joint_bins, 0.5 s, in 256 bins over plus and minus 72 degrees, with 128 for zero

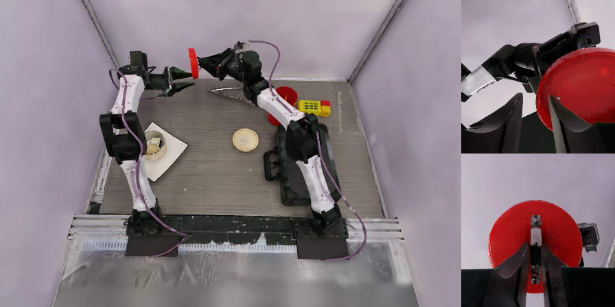R joints 31 140 127 18 -27 85, 535 136 311, 54 84 7, 13 0 -99, 11. L joints 6 120 109 -49 68 -95, 475 182 279, 28 -91 -32, 90 12 42, 26. Camera -198 39 981, 47 -1 -88, 1 -100 1

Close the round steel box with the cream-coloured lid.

118 106 120 73 123 72 0 115 117 116 115 84 138 77
